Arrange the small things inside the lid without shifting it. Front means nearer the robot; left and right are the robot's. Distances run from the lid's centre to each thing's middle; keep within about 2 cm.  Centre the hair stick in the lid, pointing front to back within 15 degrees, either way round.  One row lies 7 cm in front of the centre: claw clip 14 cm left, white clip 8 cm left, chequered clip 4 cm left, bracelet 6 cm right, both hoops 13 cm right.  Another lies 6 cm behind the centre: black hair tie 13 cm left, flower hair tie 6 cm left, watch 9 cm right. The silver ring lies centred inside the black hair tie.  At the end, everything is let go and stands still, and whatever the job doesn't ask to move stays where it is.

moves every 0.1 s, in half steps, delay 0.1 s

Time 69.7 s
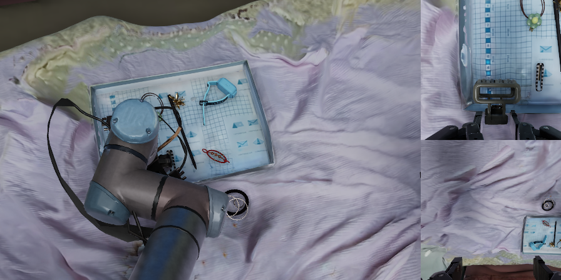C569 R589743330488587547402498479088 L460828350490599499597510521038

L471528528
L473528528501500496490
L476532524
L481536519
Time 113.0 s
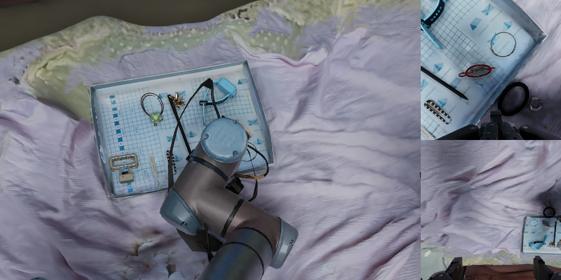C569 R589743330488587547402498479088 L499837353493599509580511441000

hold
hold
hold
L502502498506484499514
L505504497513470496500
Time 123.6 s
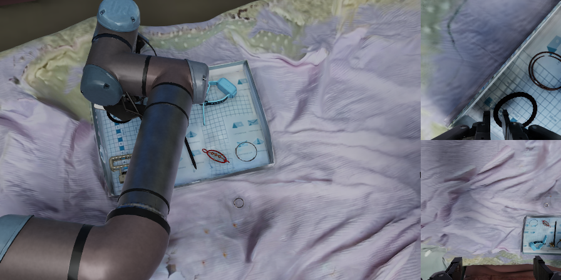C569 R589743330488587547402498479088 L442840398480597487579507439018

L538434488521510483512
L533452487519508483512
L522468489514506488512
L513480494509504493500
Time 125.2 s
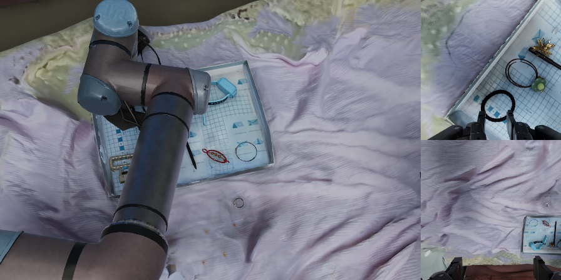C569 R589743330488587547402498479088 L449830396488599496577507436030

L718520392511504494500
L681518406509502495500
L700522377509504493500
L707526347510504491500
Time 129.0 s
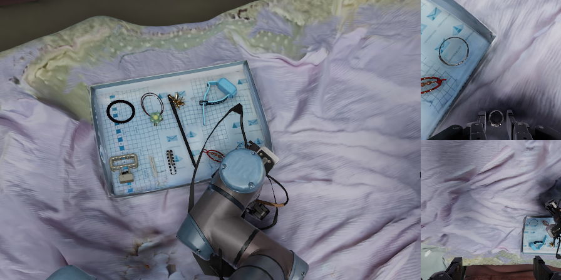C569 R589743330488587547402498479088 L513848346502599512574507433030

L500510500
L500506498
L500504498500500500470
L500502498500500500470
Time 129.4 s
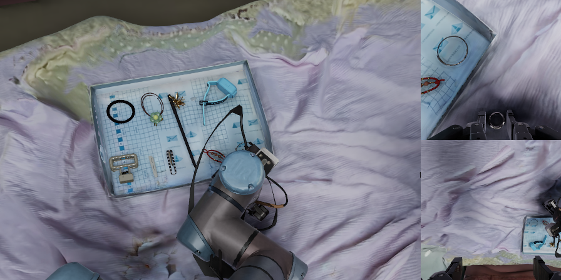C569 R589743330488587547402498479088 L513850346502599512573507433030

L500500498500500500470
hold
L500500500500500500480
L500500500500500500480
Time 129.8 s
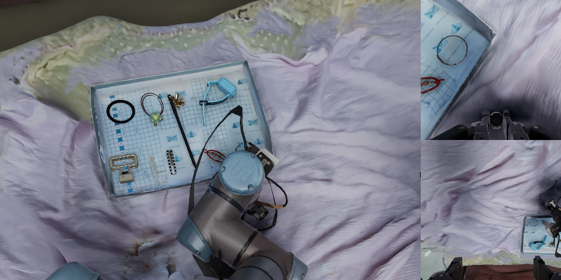C569 R589743330488587547402498479088 L513850346502599512573507432020

L500500500500500500480
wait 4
L500492498
L500486498
L496466497
L492444499
L471430518498484500490
L452422535498468500490
L456438535498470500490
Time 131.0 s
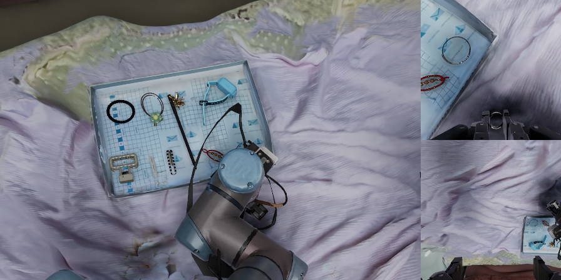C569 R589743330488587547402498479088 L512845346501599512575507434020

L467456529500476500490
L479472519500484500490
L490484511500492500490
L495488507
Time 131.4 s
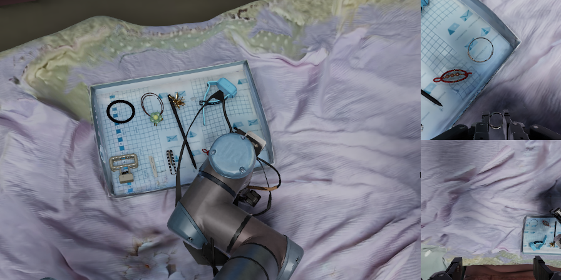C569 R589743330488587547402498479088 L507840349500599511581506442020

L497492504
L499494504
L500496502
hold
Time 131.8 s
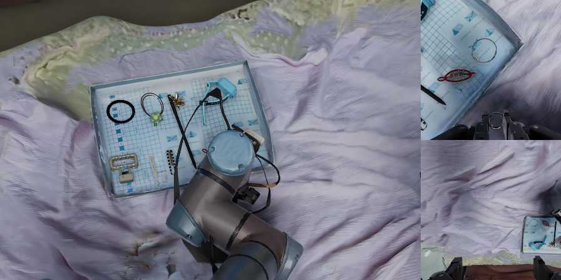C569 R589743330488587547402498479088 L507838350500599511582506443020

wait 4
L492500515500496500490
L460496556500488500490
L412492615498474502490
L350488672497462504490
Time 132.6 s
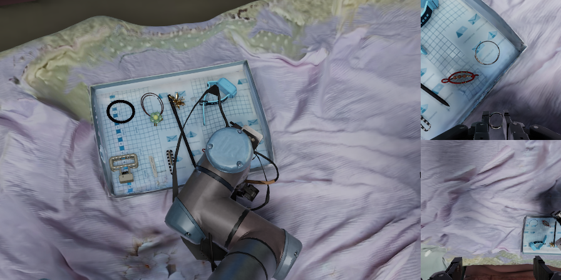C569 R589743330488587547402498479088 L505838352500599511583506445020

L366490650498466502490
L316488675497458504490
L274490680495452503490
L308492643496462501490
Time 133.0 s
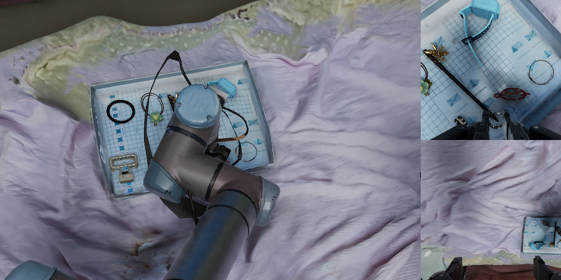C569 R589743330488587547402498479088 L489836372497599510590507458020

L281494639496458501490
L284496617496462501490
L310498595498468502490
L362500565498476502490
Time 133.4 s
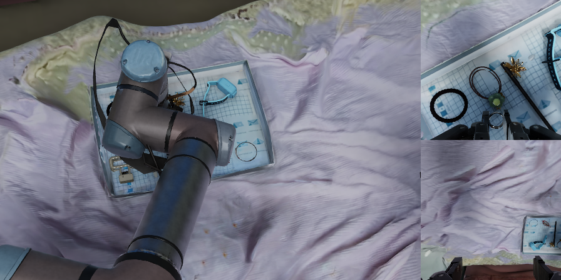C569 R589743330488587547402498479088 L463835389495600508596507474020

L413502536498484502490
L452504519498492502490
L476504508
L488504502
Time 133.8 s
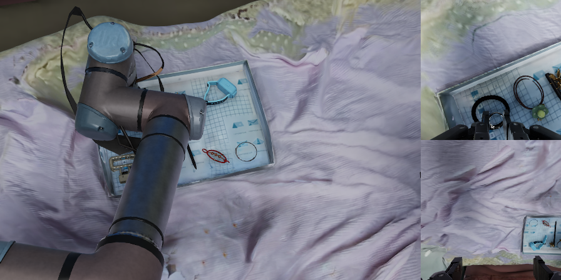C569 R589743330488587547402498479088 L451834395494600507598507481020

L494504501
L496504499
hold
hold
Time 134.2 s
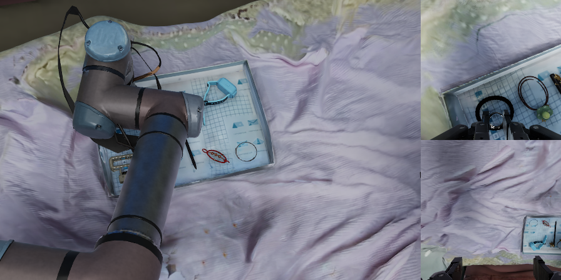C569 R589743330488587547402498479088 L449834396494600507598507482020

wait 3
L502512500500492500490
L502524500500482500490
L500536500500474500490
L500540500498472500490
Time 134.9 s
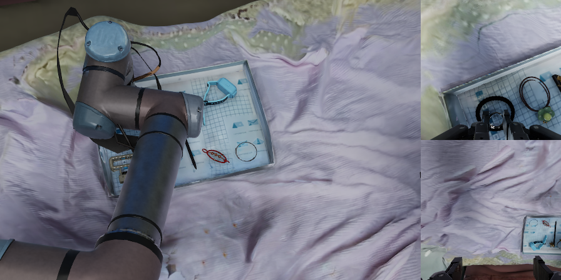C569 R589743330488587547402498479088 L449836396493600506599507485020

L500536500498478500490
L500530500498486500490
L500520502500492500490
L500514502
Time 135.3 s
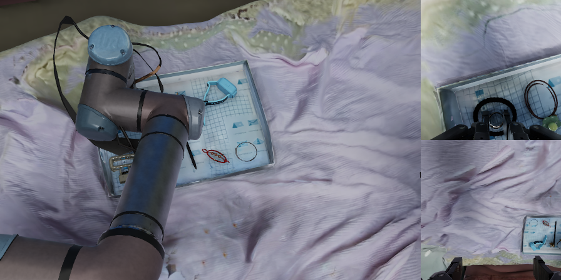C569 R589743330488587547402498479088 L449840396493600505600507494020

L500508502500498500514
L500506502500498500508
L500504500500498500508
L500502500500500500508
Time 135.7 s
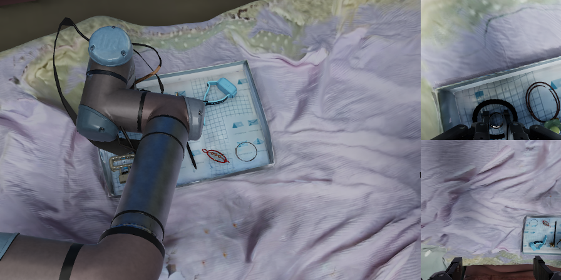C569 R589743330488587547402498479088 L449841396493600505600507495020

hold
hold
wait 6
L500490500
L502480498
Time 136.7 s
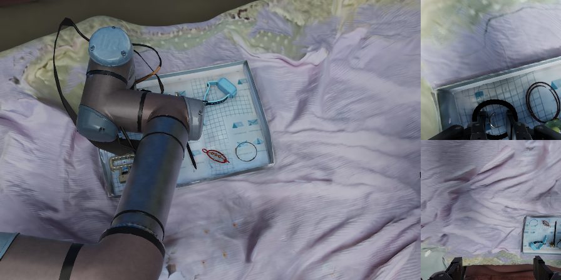C569 R589743330488587547402498479088 L449842396493600505600507495028

L507462493
L514442490
L544420465500500498516
L572408441499500496516
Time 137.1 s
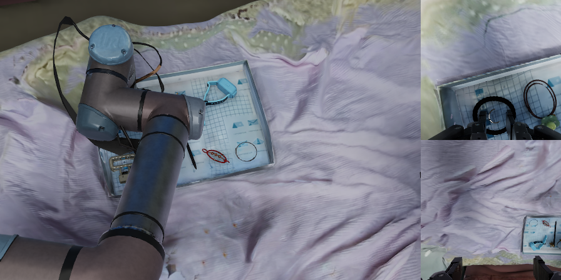C569 R589743330488587547402498479088 L449838395493600505600507495028

L596398418497500495530
L613394405495500493530
L589416423497498495531
L592416418495498493528
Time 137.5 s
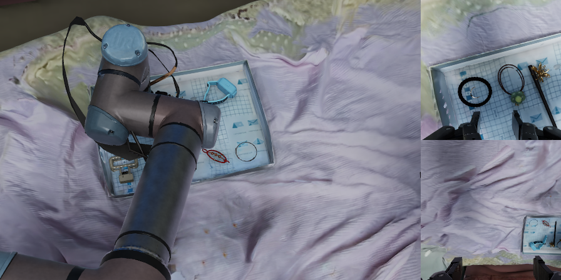C569 R589743330488587547402498479088 L459827387495600503600506495050

L597414414495500493516
L594416418495500493522
L590420421497500493510
L581426428497500493515
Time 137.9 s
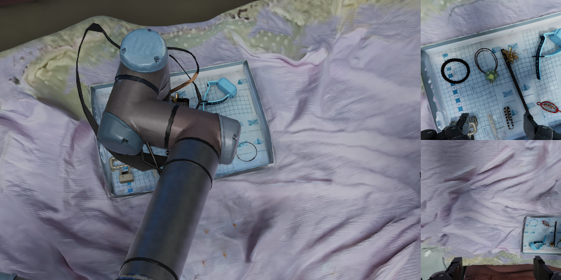C569 R589743330488587547402498479088 L471818377497600501600503495072

L576432433497500495515
L554450452499500496508
L538466468498500498507
L521478481
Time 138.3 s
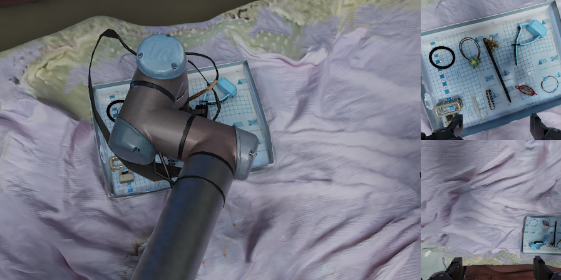C569 R589743330488587547402498479088 L480810369499600500600501495087

L511488492
L505492495
L502494498
L502496498
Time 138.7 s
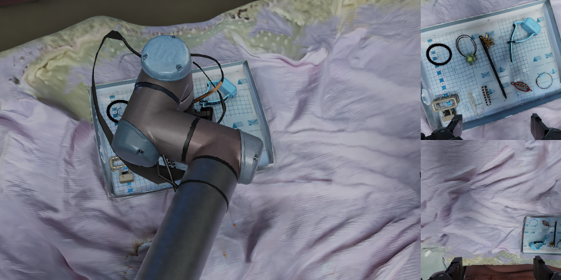C569 R589743330488587547402498479088 L481808368500600500600500495087

hold
hold
hold
hold
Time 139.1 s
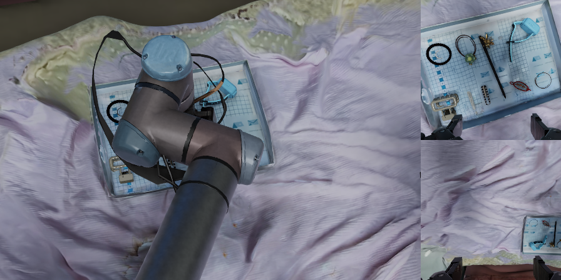C569 R589743330488587547402498479088 L482808367500600500600500495087

hold
hold
hold
hold
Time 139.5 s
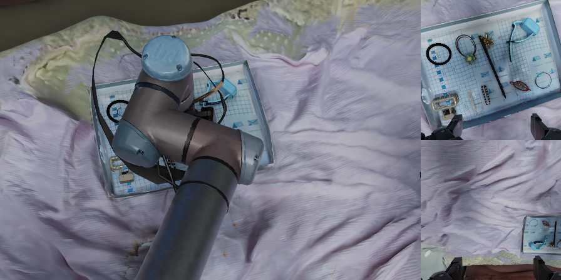C569 R589743330488587547402498479088 L482808367500600500600500495087

hold
hold
hold
hold
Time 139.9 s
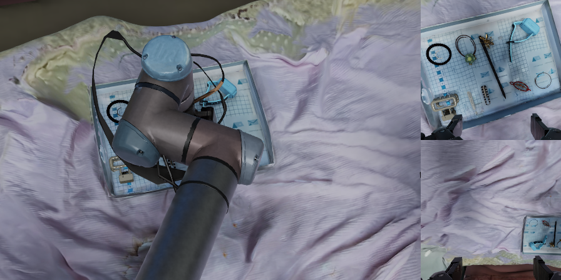C569 R589743330488587547402498479088 L482808367500600500600500495087

hold
hold
hold
hold
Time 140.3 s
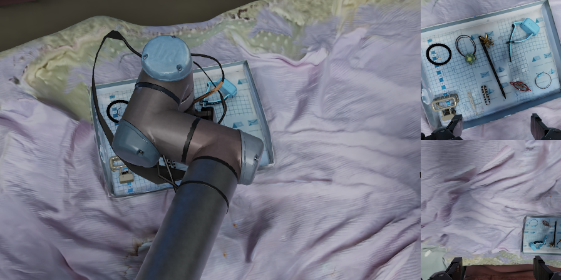C569 R589743330488587547402498479088 L482808367500600500600500495087

done
